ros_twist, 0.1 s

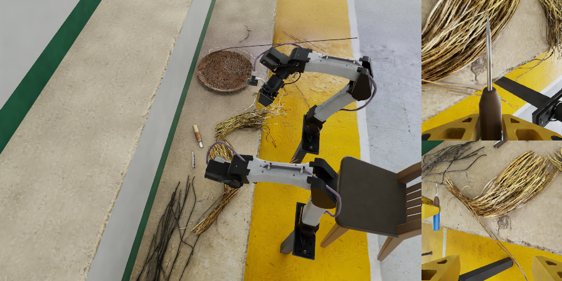R 271 -155 233, 42 63 -66, 7 -74 -67, 50. L 300 106 158, 0 -61 -79, -15 -78 60, 14. Camera 292 605 1153, 12 -51 -85, -97 -23 0

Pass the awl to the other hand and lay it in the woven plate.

right_twist: {linear: {x: -0.004, y: 0.070, z: -0.044}, angular: {x: 0.43, y: 0.06, z: 0.04}}
right_gripper: {position: 0.044}
left_twist: {linear: {x: 0.016, y: -0.136, z: 0.018}, angular: {x: -0.38, y: 0.05, z: 0.05}}
left_gripper: {position: 0.000}
